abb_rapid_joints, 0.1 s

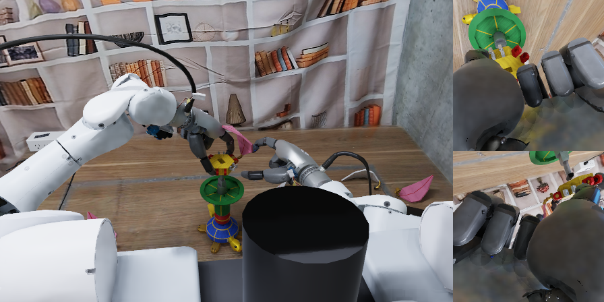R joints -52 -64 -37 -153 13 -48 -34, 470 -54 270, 40 71 -58, -91 39 -15, 66, tips -40 -136 230, -38 -213 230, -7 -148 128, 12 -151 122, 32 -151 116. L joints 12 49 42 -120 28 0 -58, 502 25 256, -5 -4 -100, 86 -50 -2, 60, tips -48 135 234, -50 208 233, -12 147 136, 10 150 133, 29 151 125. Camera -204 71 813, 80 -8 -59, -10 -99 0
T_ROB_R: MoveAbsJ [-52.1,-64.2,-37.5,-153.3,13.0,-48.4,-34.2], vmax, fine, tool0;
T_ROB_R: g_MoveTo 65.7;
T_ROB_R: Set_thumb [-40.0,-135.9,229.8];
T_ROB_R: Set_index [-37.7,-212.9,229.8];
T_ROB_R: Set_middle [-6.5,-147.9,127.6];
T_ROB_R: Set_ring [12.4,-150.9,121.7];
T_ROB_R: Set_little [31.7,-150.8,115.8];
T_ROB_L: MoveAbsJ [12.5,49.2,42.2,-120.3,28.5,-0.1,-57.5], vmax, fine, tool0;
T_ROB_L: g_MoveTo 59.5;
T_ROB_L: Set_thumb [-48.4,135.4,233.6];
T_ROB_L: Set_index [-50.1,207.6,233.1];
T_ROB_L: Set_middle [-12.4,146.9,136.0];
T_ROB_L: Set_ring [10.1,149.5,132.6];
T_ROB_L: Set_little [28.7,151.4,125.1];

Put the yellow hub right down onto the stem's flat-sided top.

T_ROB_R: MoveAbsJ [-52.2,-64.2,-37.1,-154.8,13.5,-45.6,-33.7], vmax, fine, tool0;
T_ROB_R: g_MoveTo 66.4;
T_ROB_R: Set_thumb [-39.9,-136.3,229.8];
T_ROB_R: Set_index [-37.5,-212.6,229.8];
T_ROB_L: MoveAbsJ [13.2,49.1,42.7,-119.6,29.2,-0.2,-56.4], vmax, fine, tool0;
T_ROB_L: g_MoveTo 16.6;
T_ROB_L: Set_thumb [-48.5,135.4,233.7];
T_ROB_L: Set_index [-50.0,207.4,233.1];
T_ROB_L: Set_ring [10.2,149.5,132.7];
